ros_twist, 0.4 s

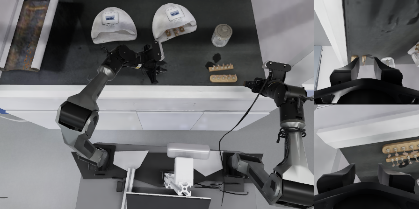R 292 -342 128, 52 -8 -85, 16 99 0, 39. L 370 39 98, 22 -68 -70, 97 24 7, 30. Camera -44 40 852, 31 2 -95, 5 -100 0

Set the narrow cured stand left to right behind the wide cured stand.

right_twist: {linear: {x: 0.000, y: 0.000, z: 0.000}, angular: {x: 0.00, y: 0.00, z: 0.00}}
right_gripper: {position: 0.039}
left_twist: {linear: {x: 0.001, y: 0.000, z: 0.003}, angular: {x: 0.00, y: -0.01, z: 0.01}}
left_gripper: {position: 0.029}
